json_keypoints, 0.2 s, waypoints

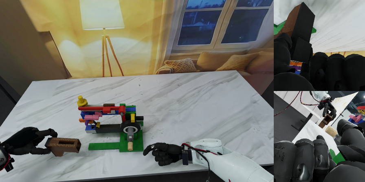R 328 -54 124, 17 83 54, 2 -55 84, 35, tips 10 -121 206, 23 -155 203, -1 -111 118, 8 -116 107, 22 -114 97. L 365 340 141, -4 -68 -73, 100 -7 2, 36, tips -17 133 200, -7 168 193, -10 125 107, -2 127 93, 8 125 80. Camera 77 -4 704, 72 -1 -70, -4 -100 -2
{"right": {"points": [307.6, -152.8, 59.7, 327.4, -38.6, 101.1, 328.4, -68.7, 147.1], "thumb": [10.0, -120.5, 206.3], "index": [23.2, -155.3, 203.2], "middle": [-0.9, -111.5, 118.3], "ring": [7.6, -115.8, 107.2], "little": [22.1, -113.6, 96.5]}, "left": {"points": [369.2, 422.1, 228.8, 392.7, 338.4, 141.5, 337.2, 342.6, 140.4], "thumb": [-17.4, 133.1, 199.9], "index": [-7.0, 168.1, 193.3], "middle": [-10.5, 125.1, 107.2], "ring": [-1.6, 126.9, 92.6], "little": [8.3, 124.8, 80.4]}}

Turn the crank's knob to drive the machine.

{"right": {"points": [285.9, -132.5, 53.0, 320.9, -24.3, 100.3, 323.8, -58.6, 143.9], "thumb": [10.1, -120.5, 206.3]}, "left": {"points": [408.5, 441.6, 208.0, 415.6, 358.6, 121.1, 395.6, 359.5, 120.8], "thumb": [-18.5, 132.6, 200.0], "index": [-7.6, 169.1, 193.9], "little": [8.3, 124.8, 80.3]}}
